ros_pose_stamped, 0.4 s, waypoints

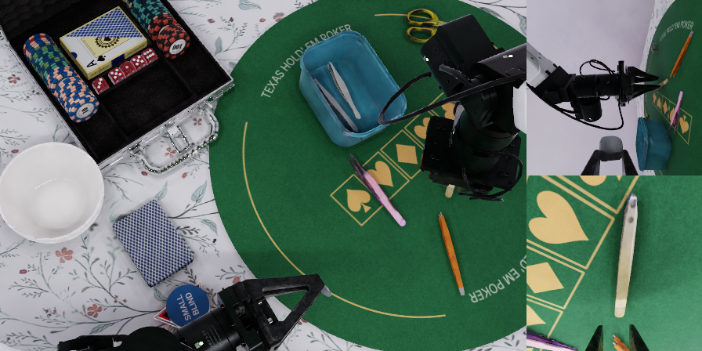R 309 -268 36, -2 -4 -100, -26 -96 4, 20. L 155 -80 136, 50 -87 0, 0 0 -100, 17. Camera -16 6 879, 36 -5 -93, -1 -100 5
right_pose: {position: {x: 0.3094, y: -0.2675, z: 0.0356}, orientation: {x: 0.991, y: -0.132, z: -0.008, w: 0.021}}
right_gripper: {position: 0.0201}
left_pose: {position: {x: 0.1553, y: -0.0795, z: 0.1362}, orientation: {x: -0.180, y: 0.683, z: -0.684, w: 0.183}}
left_gripper: {position: 0.0167}

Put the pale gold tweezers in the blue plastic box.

right_pose: {position: {x: 0.3075, y: -0.2692, z: 0.0376}, orientation: {x: 0.985, y: -0.170, z: 0.002, w: -0.001}}
right_gripper: {position: 0.0206}
left_gripper: {position: 0.0152}
